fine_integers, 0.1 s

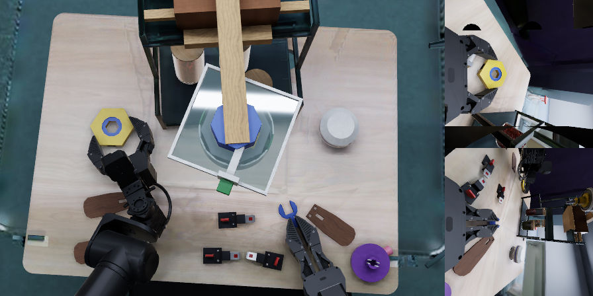R 251 -97 21, 86 39 -34, 41 -91 -1, 9. L 437 309 14, 73 46 -50, 54 -84 1, 84. Camera 167 53 1206, 20 1 -98, 6 -100 0
25062,-9719,2115,-23397,-4943,-16358,937,43684,30950,1422,-24030,-7036,-13956,8413

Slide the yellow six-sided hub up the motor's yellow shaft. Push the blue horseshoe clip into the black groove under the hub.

25058,-9705,2894,-23410,-4928,-16358,0,43638,30899,2084,-24055,-7027,-13917,6922
